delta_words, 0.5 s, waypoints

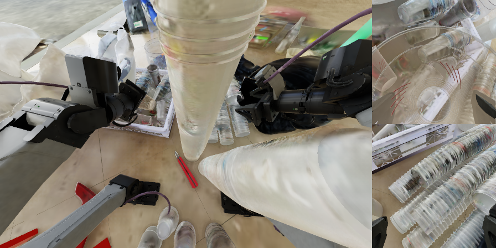R 198 288 237, -55 63 55, 68 -5 73, 90. L -201 294 269, -7 64 76, 62 -57 54, 70. Camera 557, -4 88 47, 100 4 0

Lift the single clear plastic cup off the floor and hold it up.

R left 50 down 5 away 5 tipaway 18 ccw 20 tipleft 5 L right 170 up 20 away 20 tipaway 1 cw 27 tipright 35 close 2
